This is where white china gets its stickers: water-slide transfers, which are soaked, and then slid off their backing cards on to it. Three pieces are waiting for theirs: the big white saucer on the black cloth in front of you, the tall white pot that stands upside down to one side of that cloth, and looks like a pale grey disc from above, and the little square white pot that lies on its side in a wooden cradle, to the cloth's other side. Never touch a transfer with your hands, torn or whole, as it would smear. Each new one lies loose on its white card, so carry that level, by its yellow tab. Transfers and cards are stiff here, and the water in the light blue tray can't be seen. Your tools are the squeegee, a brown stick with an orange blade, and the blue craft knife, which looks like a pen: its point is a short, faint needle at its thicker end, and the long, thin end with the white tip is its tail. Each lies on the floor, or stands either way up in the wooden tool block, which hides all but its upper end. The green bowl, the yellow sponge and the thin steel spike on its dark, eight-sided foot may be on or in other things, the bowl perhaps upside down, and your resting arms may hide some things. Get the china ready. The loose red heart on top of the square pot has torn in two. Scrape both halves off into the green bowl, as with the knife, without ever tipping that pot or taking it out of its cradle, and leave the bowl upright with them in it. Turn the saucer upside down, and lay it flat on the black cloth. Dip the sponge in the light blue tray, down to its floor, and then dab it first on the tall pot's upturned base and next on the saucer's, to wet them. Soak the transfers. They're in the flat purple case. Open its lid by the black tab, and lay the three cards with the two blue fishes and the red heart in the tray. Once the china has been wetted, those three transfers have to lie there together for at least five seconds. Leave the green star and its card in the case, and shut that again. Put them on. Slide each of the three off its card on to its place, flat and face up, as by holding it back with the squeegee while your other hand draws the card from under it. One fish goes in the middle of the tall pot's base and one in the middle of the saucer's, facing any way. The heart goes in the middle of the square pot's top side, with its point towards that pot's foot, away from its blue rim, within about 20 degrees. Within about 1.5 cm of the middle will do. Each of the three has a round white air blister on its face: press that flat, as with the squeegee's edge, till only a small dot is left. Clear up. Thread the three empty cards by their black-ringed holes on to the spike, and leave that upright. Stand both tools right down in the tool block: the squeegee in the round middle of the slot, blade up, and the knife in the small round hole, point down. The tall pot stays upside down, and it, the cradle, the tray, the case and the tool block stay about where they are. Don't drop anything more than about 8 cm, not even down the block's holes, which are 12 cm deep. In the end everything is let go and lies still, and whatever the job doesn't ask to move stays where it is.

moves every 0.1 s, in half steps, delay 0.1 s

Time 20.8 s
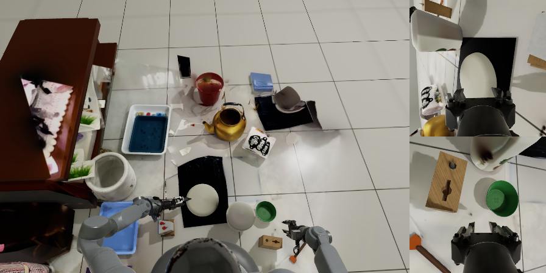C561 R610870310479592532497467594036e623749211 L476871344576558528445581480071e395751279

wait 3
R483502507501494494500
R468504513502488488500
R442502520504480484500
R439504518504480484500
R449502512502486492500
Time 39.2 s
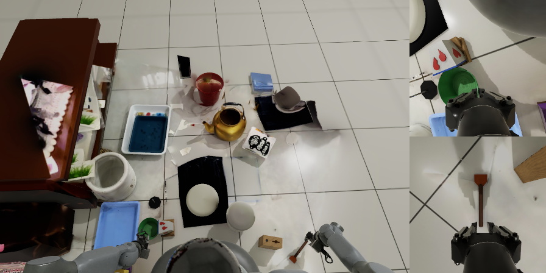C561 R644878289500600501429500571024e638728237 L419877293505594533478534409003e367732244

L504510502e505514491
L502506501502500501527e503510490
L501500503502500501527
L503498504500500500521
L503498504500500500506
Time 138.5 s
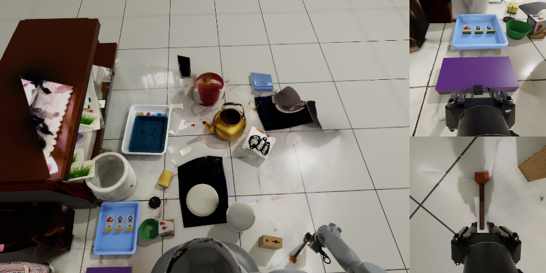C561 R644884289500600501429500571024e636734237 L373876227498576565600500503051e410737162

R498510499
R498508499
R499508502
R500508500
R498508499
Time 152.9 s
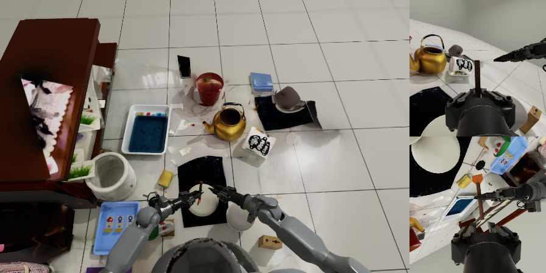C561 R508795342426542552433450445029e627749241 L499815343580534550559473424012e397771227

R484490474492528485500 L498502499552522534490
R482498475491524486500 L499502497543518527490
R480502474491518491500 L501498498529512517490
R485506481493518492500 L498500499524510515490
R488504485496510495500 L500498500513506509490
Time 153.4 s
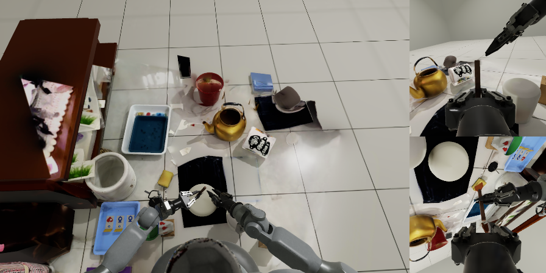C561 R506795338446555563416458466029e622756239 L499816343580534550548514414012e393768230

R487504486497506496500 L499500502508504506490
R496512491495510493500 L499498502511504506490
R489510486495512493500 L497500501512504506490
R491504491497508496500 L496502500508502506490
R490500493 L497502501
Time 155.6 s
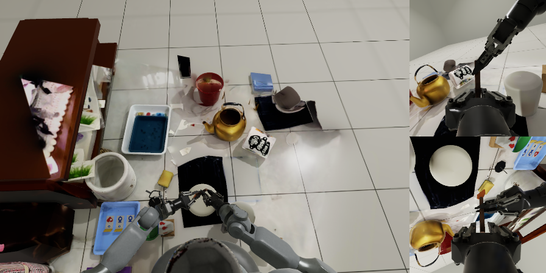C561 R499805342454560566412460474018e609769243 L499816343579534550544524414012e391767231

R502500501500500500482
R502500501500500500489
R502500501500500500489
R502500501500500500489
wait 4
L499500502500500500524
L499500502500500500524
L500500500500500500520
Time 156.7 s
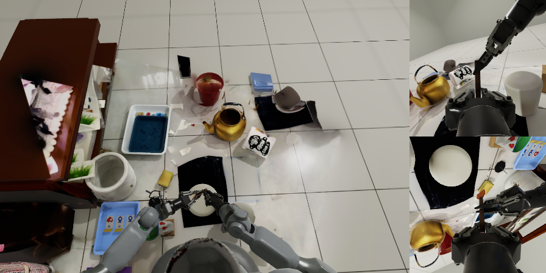C561 R499805342454560565412460474012e609769243 L499816343579534550544524414030e391766231

L498502499500500500506
hold
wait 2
L474492484
L450482470
L457482473
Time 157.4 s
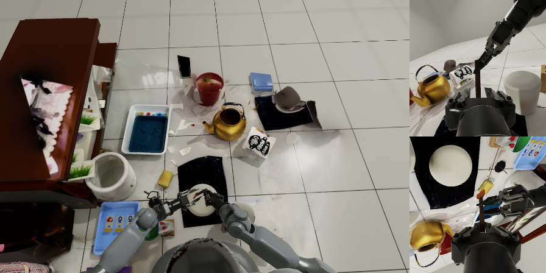C561 R499805342454560565412460474012e609769243 L493814340579534551544524414035e388763228

R483508489502494496490 L459490474498498499517
R468516479502488492490 L445498471494492499517
R456520468500484491490 L433504469493490501512
R468512479501490494490 L461500480497494501500
R464516474501488494490 L461512484496492500500
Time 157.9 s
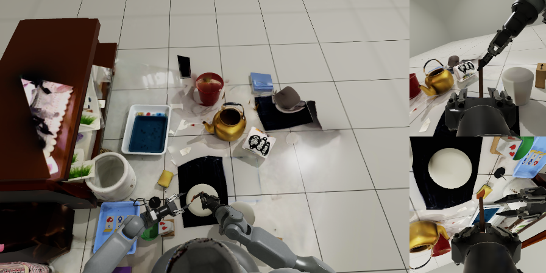C561 R493808338452562563412466467012e607771245 L480814334576537553549522416052e380753220

R452524466501482489490 L448520482491486500500
R443528459502480488490 L434532479489482503500
R457518471502486492490 L458520485493488501500e496484473
R456520468501484494490e491502531 L461518484494490499500e499486472
R452522466503482490490e488500541 L447524486491484500500
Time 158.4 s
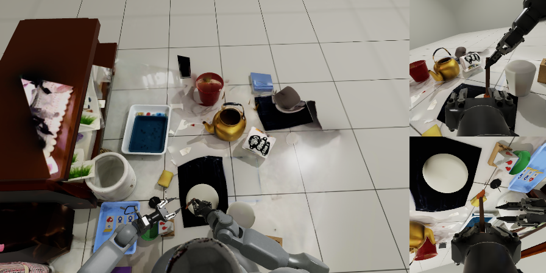C561 R483813331450565557415474454012e602773249 L468819330570540560558516421052e377747214

R445528458502480488490 L433534481489482503500
R457520466502484492490 L454524485493488501500
R457518471501484494490 L456522486493488501500
R452524466503480490490e481498544 L443526484490484502500
R443526459503478490490e477498553 L434532479490484502500
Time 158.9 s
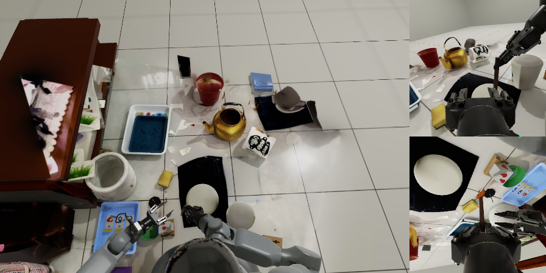C561 R472818323447568551421483441012e598774257 L454825326560546565569511428052e375742209

R460522468501484494490 L453524487493488501500
R458522467501484494490 L451526486492488503500
R453524464505480491490 L441528483490484502500
R442526456505478491490e465496554 L432534478490482502500e501486476
R458520467501484494490e476488555 L454524485493488501500e504494479
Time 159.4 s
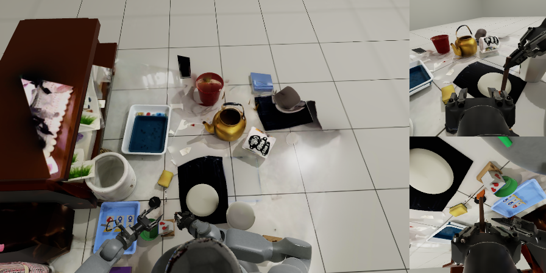C561 R460824315445571544431491428012e592774265 L440832322551552569577507437052e373737205

R473522479500488496490 L453522487493488501500
R480530483502492496490 L442526486490484502500
R478534482502492496490 L432534478489482503500
R483524485501494498490e487488534 L454524485493488501500
R492510494e494482537 L454524485493488501500
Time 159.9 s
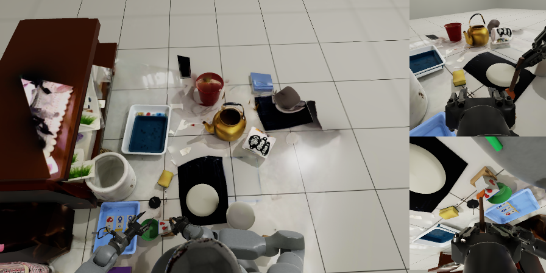C561 R455830311444572541436493424012e588773272 L427838318542557570584504447052e373734201

R497504496 L440526485492484503500
R499504493 L432534478490482502500
L452524484493488501500
Re499488520 L452524484492488503500
Re499486524 L441528483490484502500
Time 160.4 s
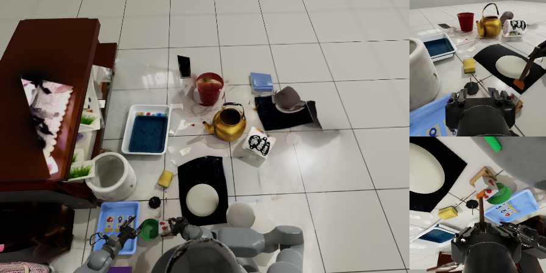C561 R455831311444572541436493424012e588771277 L414844314533562571590501457052e374732199

L432532478490482502500e510504480
R500504496 L452524484493486501500e511506483
L452524484493486501500
L441526483490484502500
Re499488520 L431534477488482501500
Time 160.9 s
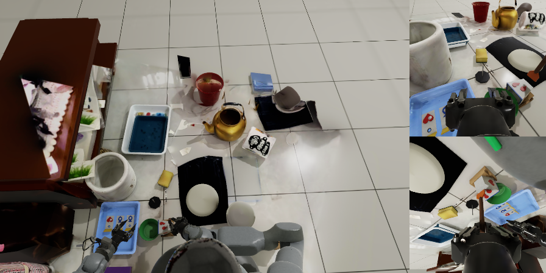C561 R455831311444572541436494423012e588770279 L400851310522568570595499470052e375733197

Re498488521 L452524484493488501500
L452524484493488501500
R500502496 L444526482492484503500
L432532478490482502500
L454522485493486501500
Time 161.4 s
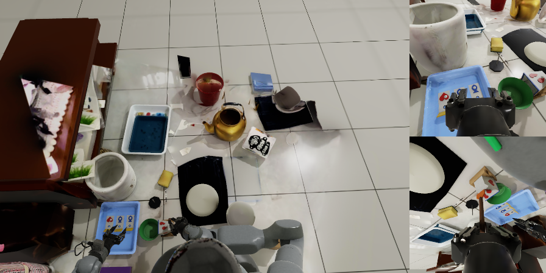C561 R455831311444572541436494423012e588768282 L386858306513574566598498483052e376734196

L450522488493486501500e511514492
Re498492512 L443526484493484501500e513518493
Re499490515 L431530480490482502500
L451522486493488501500
L455522490495488502500
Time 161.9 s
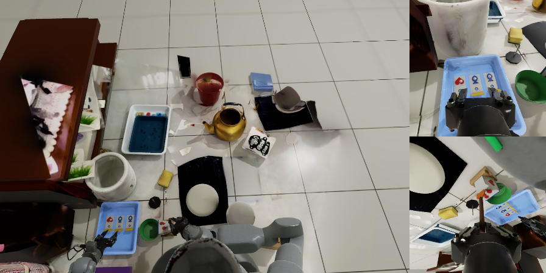C561 R455831311444572541436494423012e587767283 L372864302504578562600499495052e378737195

L455530488493486501500
L456532486493488501500
L463526490495490502500
L477518492496492500500
L488518496
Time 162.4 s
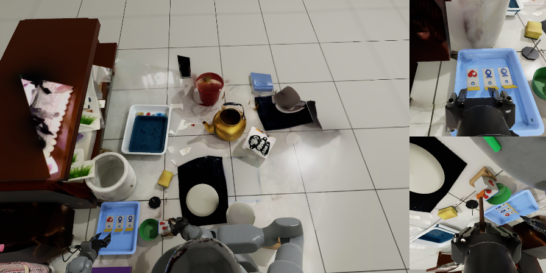C561 R455831311444572541436494423012e587767284 L363869300498581558600500504052e379740197

L491520500
L494522499
Re499494511 L494518499
Re499492511 L496516500498498499500
L496516500
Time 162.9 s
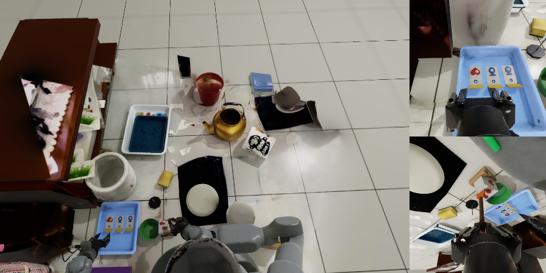C561 R455831311444572541436494423012e587766284 L361873300497582558600500505052e380743199

L497516501498498499500
L496514498
L499508497e508510497
L501504498e507508495
hold
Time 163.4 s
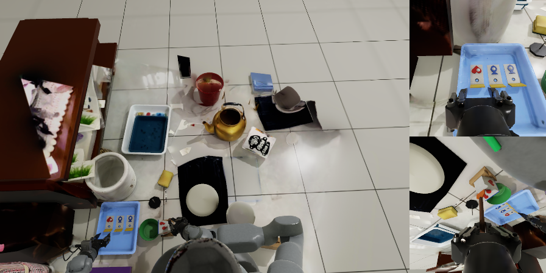C561 R455831311444572541436494423012e587766285 L361876300497582557600500505052e381746200

hold
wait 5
R498506499
R494510499498498499490
R494512499
R495512502
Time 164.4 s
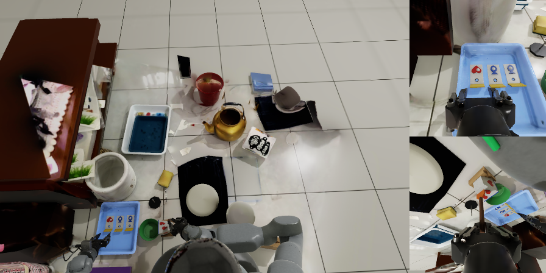C561 R454832310444572540437493423012e586766285 L361876300497582557600499506052e381746199

R493514501
R496512500499500497490
R497514496
R498514499
R500514500
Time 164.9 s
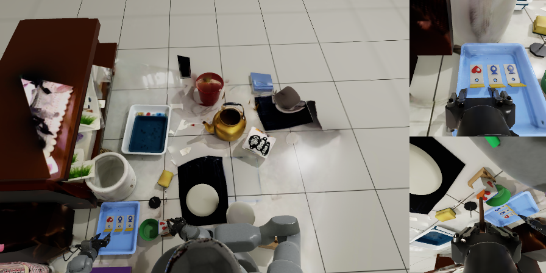C561 R453835310444573540437494423012e585767285 L361876300497582557600499506052e381746199

R501512498
R501510498
R501510498
R501510498
R501510498
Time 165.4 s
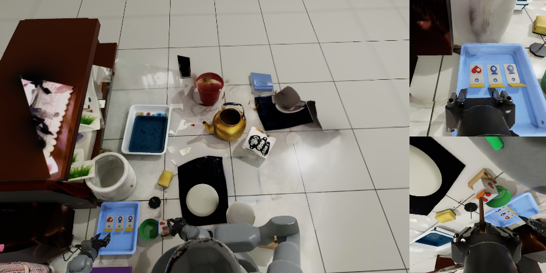C561 R453836310444573540437494423012e584767285 L361876300497582557600499506052e381746199

R501510498
R500510500
R501510498
R502512496
R500500500
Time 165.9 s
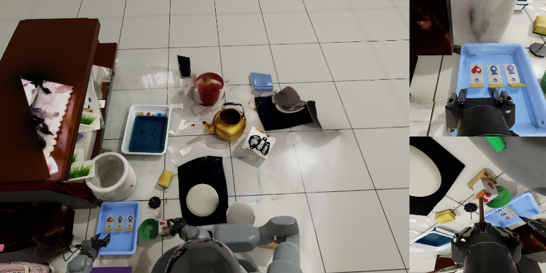C561 R452837311444572540437494423012e584768285 L361876300497582557600499506052e381746199

R500500500500500500490
hold
hold
R503504499
R503504499
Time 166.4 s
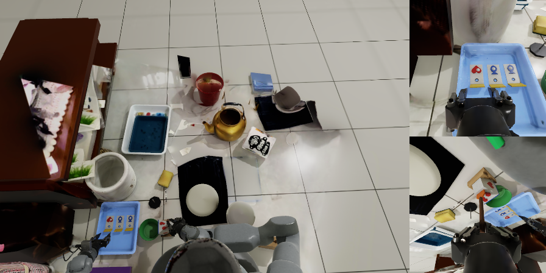C561 R452837311444572540437494423012e583768285 L361876300497582557600499506052e381746199

R489502499
R477500497
R466500496
R463500497
R463500497
R463500497
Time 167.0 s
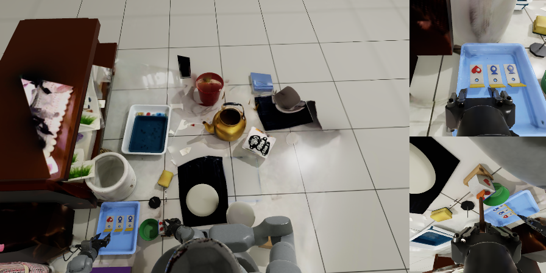C561 R445837310444572540437494423012e577770285 L361876300497582557600499506052e381746199

R463500497
R463500497
R466492496
R468486497
R488462501
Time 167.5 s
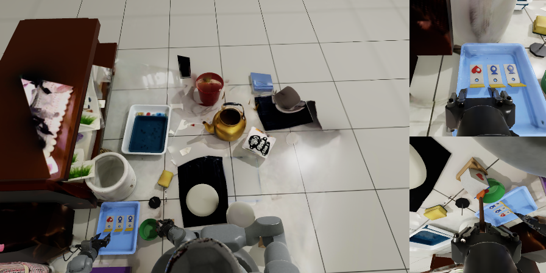C561 R437836309444573540437494423012e570771286 L361876300497582557600499506052e381746199

R510442503
R511456506
R502482505
hold
hold
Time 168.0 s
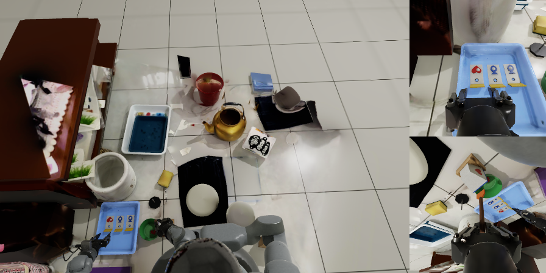C561 R438829309444573540437494423012e573770286 L361876300497582557600499506052e382747200

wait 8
R526494502499500502490 L500514509
R552486504499500506490 L500530518500498500500
R567486510499502506490 L500532518
R563488508499502506490 L498526512
R551488506 L497518510
R545492505499502502490 L500514509
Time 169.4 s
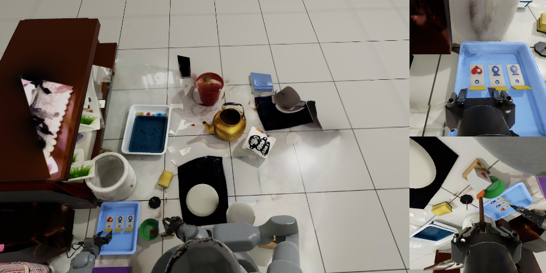C561 R451826310441570539437490423012e585767285 L360882305497582557600499507052e384752204

R525494504 L500510504
R519496503501500503490 L500504500500500500481
R520494501 L501502498499500502481
R524498501499500502490 L501500498499500502487
R519498499 L503500499500500500491
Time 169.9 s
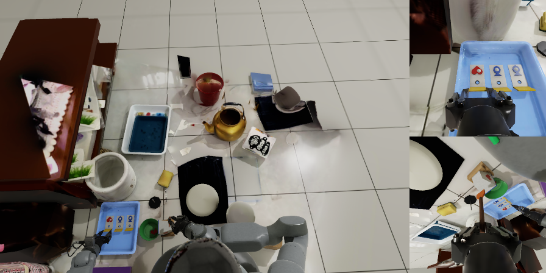C561 R456824311439569539437488423012e592764284 L360883305496582557600500507043e384753205

R517498502 L503502499500500500491
R515496501499500502490 L503502499500500500491
R515496501
R513498500501502503490
R506498501
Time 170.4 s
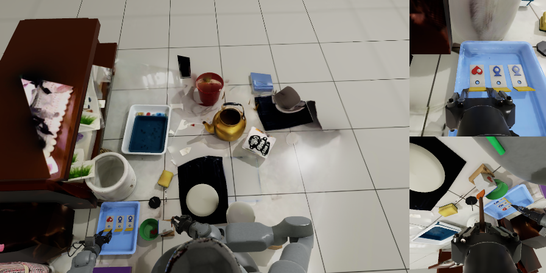C561 R460823312439568540436487424012e596762283 L360883306496582557600500507043e384753205

R503502495
R501502494
R500502496
R500504496
R502504496
R502504496
R502504496
R502504496
R502504496
R502502496
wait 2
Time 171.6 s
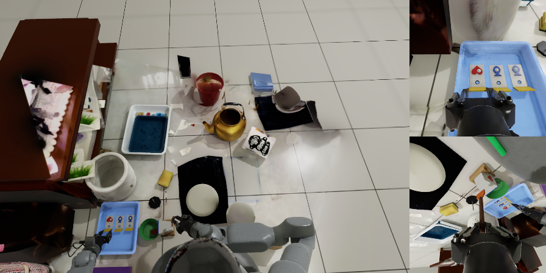C561 R460823312438568540436487424012e597762283 L360883306496582557600500507043e383752204

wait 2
L504470497
L505440498500502500490
L503446508
L517444515503512499490
L529438506501518498490
L528426510502520501490
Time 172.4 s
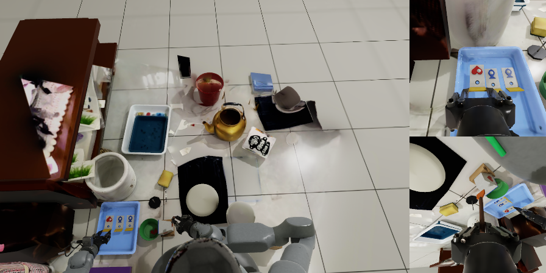C561 R460823311438568540436487424012e597762283 L363870304500582557600500500043e379743201

L544434511503526499490
L554442508501532498490
L537460508502524501490
L540466510502526501490e486474506
L555468504501534498490
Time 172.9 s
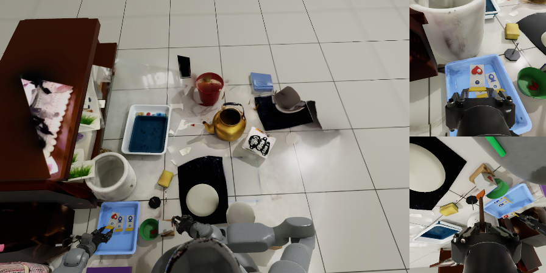C561 R460823311438568540436487424012e597762283 L374859305513582555597500477043e372731202

L560470511501538498490
L558478510500538500490
L560486506502536501490
L560488506503536499490
L563492505501538498490
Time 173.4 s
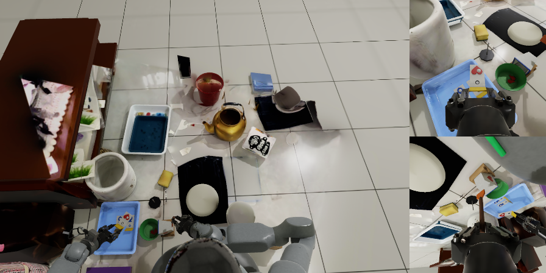C561 R460823311438568540436487424012e597762283 L389855305531582548584500446043e368727208

L558492510500538500490
L554494508500538500490
L555496506500538500490
L553498507500536500490
L554498508503536499490
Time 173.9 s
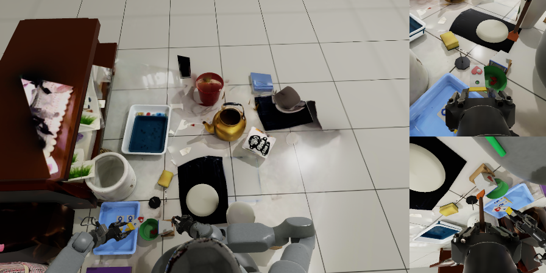C561 R460823311438568540436487424012e597762283 L404854306546582534560499420043e368730215

L555502506503536499490
L556504504500536500490
L554502508500536500490
L556504509501536498490
R474510498 L553508507501532498490
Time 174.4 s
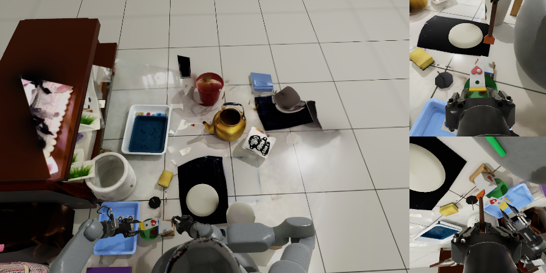C561 R460823311438568540436487424012e595763283 L419855306555582516529500404043e370738222

R455518495 L544510507500526500490
R450518492 L533508506500520500490
R471510496 L518502505500510500490
R476508499 L512506504500504500490
R476508499 L512510504502504501490
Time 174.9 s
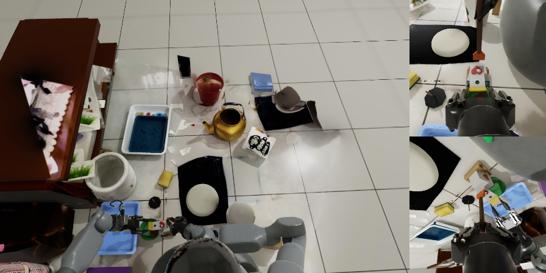C561 R452827311439568540436487424012e589766284 L427858307557582508514500401043e373745227

R475508496 L515508501
R479506498 L510506503500504500490
R482506500 L509504505
R485506499 L509504505
R485506499 L506506501500502500490
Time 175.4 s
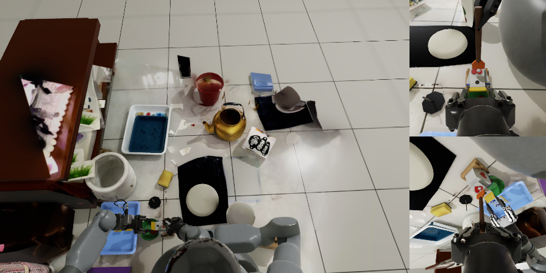C561 R447829310439568540436487424012e584768284 L431860307557582506511500401043e375748228

R483506498 L505504503
R487504500 L504502502
R492502498
hold
hold
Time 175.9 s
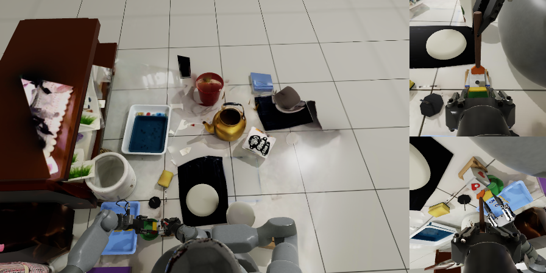C561 R445829310438568540436487424012e582769284 L432861307557582506510500401043e376749229

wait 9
R499506502 L498504499
R499512502500498500490 L496506498
R498512499 L499506497
R500512500 L504504497
R497512501 L504502497
R498512499 L504502497
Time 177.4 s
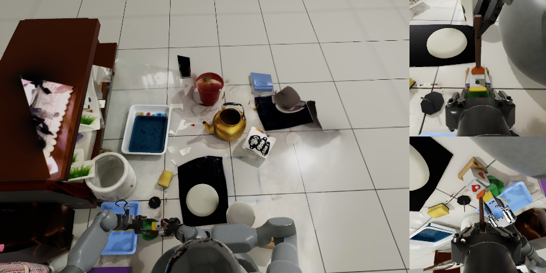C561 R445832310438568540437487424012e581769284 L431861307557582506511500401043e376749229

R499512497 L504502497
R499512497
R500512500
R500508500
R500508500
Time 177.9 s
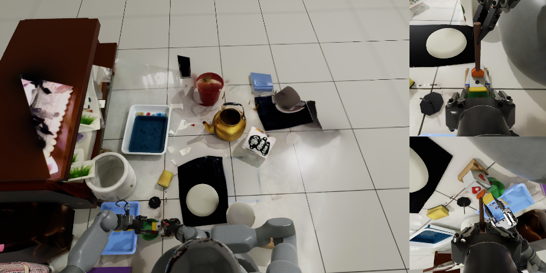C561 R445835310438568540437487424012e581770284 L431862307557582506510500401043e376749229

R499508497
R499508497
R501508498
R500500500 L500500500
hold
